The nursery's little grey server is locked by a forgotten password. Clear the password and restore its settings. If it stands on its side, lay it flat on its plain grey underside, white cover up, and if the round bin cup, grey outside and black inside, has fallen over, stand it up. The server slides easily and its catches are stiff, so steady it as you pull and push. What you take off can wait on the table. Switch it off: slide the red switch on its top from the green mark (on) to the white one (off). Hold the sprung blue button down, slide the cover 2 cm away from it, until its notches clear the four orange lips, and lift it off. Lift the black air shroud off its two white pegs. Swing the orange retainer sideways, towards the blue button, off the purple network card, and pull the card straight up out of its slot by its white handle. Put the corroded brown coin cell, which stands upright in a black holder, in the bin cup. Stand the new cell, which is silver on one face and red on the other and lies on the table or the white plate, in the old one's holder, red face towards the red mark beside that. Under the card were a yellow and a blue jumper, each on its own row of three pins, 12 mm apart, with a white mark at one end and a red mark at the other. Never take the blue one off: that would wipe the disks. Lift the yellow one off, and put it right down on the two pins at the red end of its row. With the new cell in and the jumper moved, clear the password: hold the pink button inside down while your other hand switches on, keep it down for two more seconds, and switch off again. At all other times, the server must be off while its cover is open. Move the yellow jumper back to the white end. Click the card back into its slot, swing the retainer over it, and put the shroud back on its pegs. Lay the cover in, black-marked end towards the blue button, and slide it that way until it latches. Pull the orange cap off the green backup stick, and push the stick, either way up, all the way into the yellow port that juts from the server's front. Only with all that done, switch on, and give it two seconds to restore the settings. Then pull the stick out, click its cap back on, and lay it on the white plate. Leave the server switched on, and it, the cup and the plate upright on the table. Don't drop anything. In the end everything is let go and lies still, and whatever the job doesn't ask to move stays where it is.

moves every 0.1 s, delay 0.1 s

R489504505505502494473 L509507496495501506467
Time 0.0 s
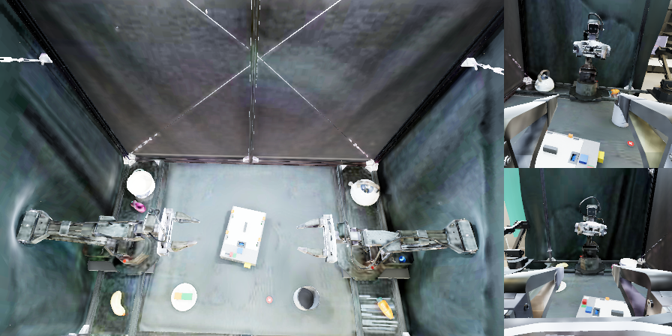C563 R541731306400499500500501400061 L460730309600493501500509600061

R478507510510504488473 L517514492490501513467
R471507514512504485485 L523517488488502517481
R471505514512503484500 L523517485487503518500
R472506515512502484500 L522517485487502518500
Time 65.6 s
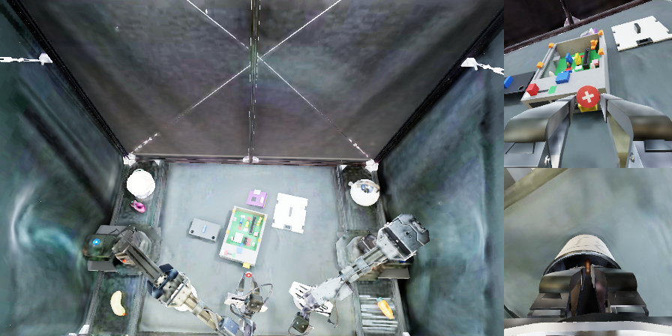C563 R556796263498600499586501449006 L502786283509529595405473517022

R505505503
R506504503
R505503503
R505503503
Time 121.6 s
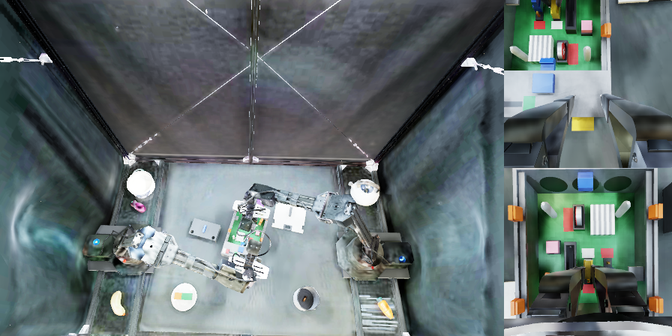C563 R502803337491595471596501472006 L504794301514584553403500526025

R500502500 L501505501
L501505501
R501501500500500499514 L501505501
R500501500500500500511 L501505501
R500500500500500500507 L501504501
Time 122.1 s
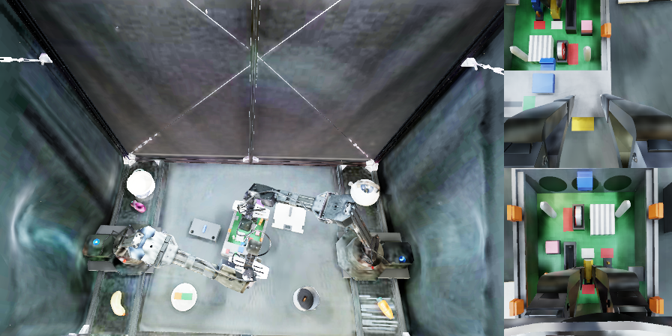C563 R502804337491595471596500472016 L504794301514584553403500526025

R499497501 L501504501
R499491501501500501500 L501505501
R499485501501500503500 L501505501
R498472501501500503500 L501505501
R498458501501500503500 L501504501
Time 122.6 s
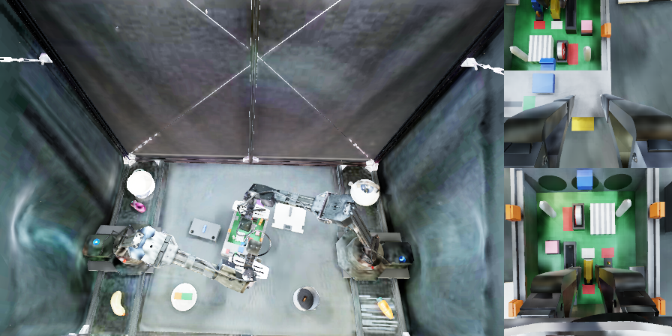C563 R502802337491595471596500472016 L504794301514584553403500526025

R498449501 L501504501
R498446502501500503500 L501505501
R502451509500500501500 L501505501
R507456517499500498500 L501505501
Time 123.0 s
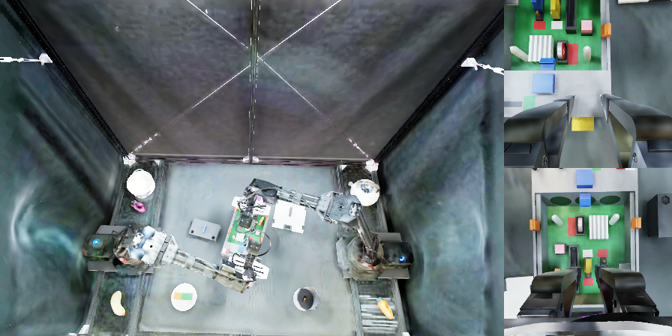C563 R502789337491595470596500472016 L504794301514584553403500526025

R513470529497500494500 L501504501
R517481539496501492500 L501504501
R519494540496501491500 L501505501
R518505538496501491500 L501505501
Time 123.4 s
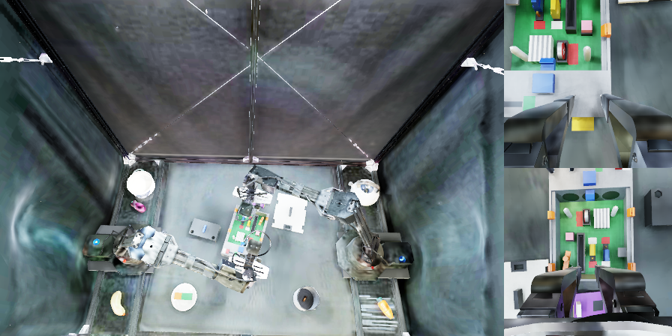C563 R506782347500594466595490472016 L504794301514584553403500526025

R517514535496500491500 L501505501
R516517532496499492500 L501504501
R513511525497500494500 L501504501
R511509521497500496500 L501505501
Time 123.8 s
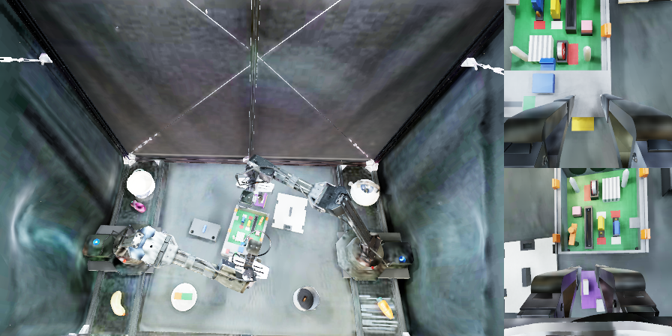C563 R511788357509592461594479472016 L504794301514584553403500526025

R509508518498500497500 L501505501
R508509517498500497500 L501505501
R507506515499500497500 L501504501
R507504513499499498500 L501504501
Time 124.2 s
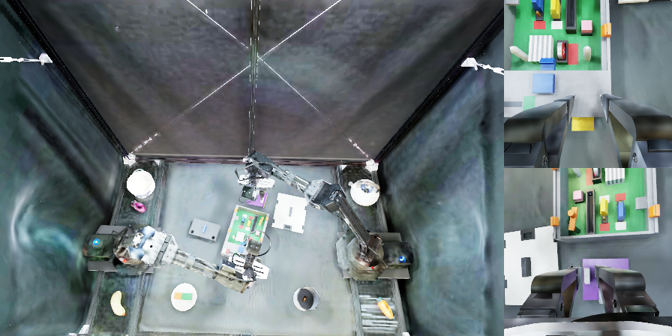C563 R513792362514590459593473473016 L504794301514584553403500526025

R506502511499499499500 L501505501
R505502510499500499500 L501505501
R506501510 L501505501
R506500510499500499500 L501504501
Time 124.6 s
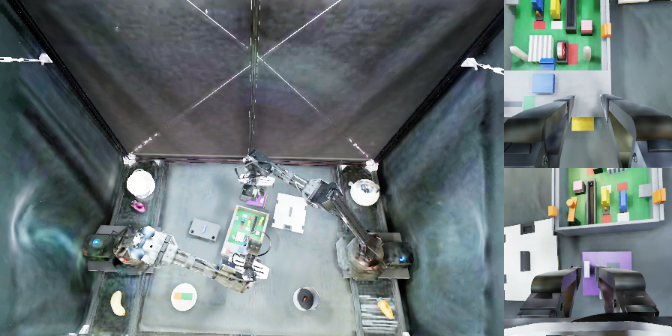C563 R514794364516589458592471473016 L504794301514584553403500526025

R505500510 L501504501
R504499508 L501505501
R503497506 L501505501
R503496505 L501505501
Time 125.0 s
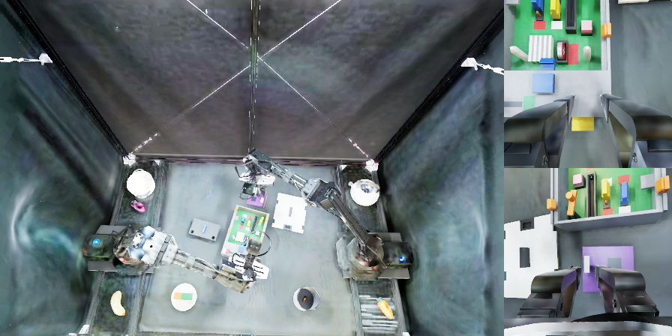C563 R515796365517589457592470474016 L504794301514584553403500526025

R503496504 L501504501
R502496504 L501504501
R501496503 L501505501
R500497500 L501505501
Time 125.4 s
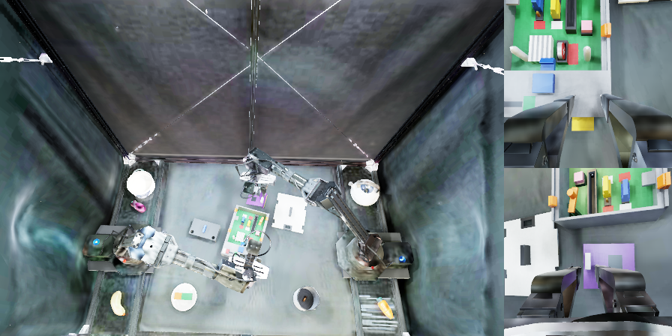C563 R515795366516589457592470474016 L504794301514584553403500526025

R500497500 L501505501
R500497499 L501504501
R500497499 L501504501
R500498500 L501504501
R500498500 L501505501
R500498499 L501505501
R500498500 L501505501
R500498500 L501504501
L501504501
L501505501
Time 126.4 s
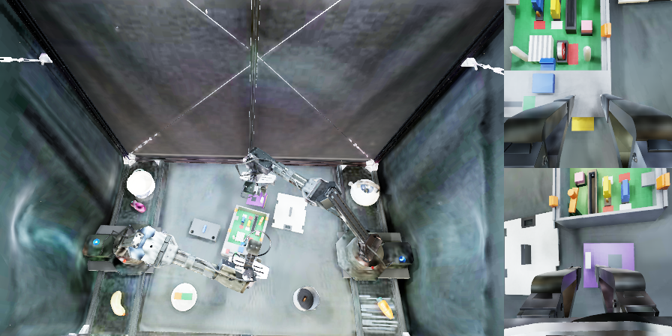C563 R515795367516589457592471474016 L504794301514584553403500526025

L501505501
L501505501
L501504501
L501504501
R501505497500501499512 L501504501
R502510495500502499512 L501505501
R502511496500502500507 L501505501
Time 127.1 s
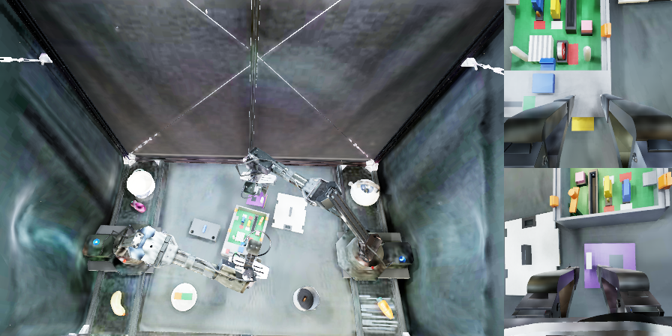C563 R516797366516589457592470473027 L504794301514584553403500526025

R501509497 L501505501
R501508497 L501504501
R500507496 L501504501
R500507496 L501505501
